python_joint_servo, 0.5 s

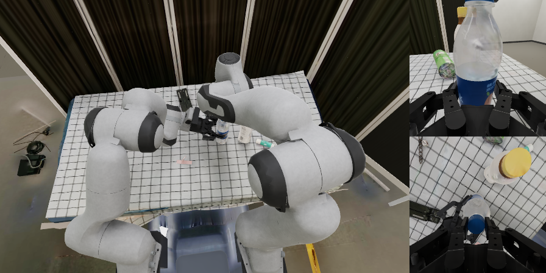R joints 2 -4 10 -134 1 131 25, 484 -146 233, 1 0 -100, -85 -53 -1, 27. L joints -17 41 -1 -112 -88 105 107, 486 -143 102, -21 -95 -23, -98 21 0, 53. Camera -109 -39 1114, 49 -2 -87, -7 -100 -2
right.servo_j([0.033, -0.069, 0.174, -2.347, 0.018, 2.281, 0.428])
right.gripper.move(0.027)
left.servo_j([-0.299, 0.707, -0.022, -1.952, -1.539, 1.835, 1.862])
left.gripper.move(0.053)

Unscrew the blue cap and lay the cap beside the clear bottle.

right.servo_j([0.069, -0.065, 0.140, -2.344, 0.015, 2.279, -0.590])
right.gripper.move(0.000)
left.servo_j([-0.313, 0.705, -0.019, -1.951, -1.534, 1.861, 1.849])
left.gripper.move(0.014)
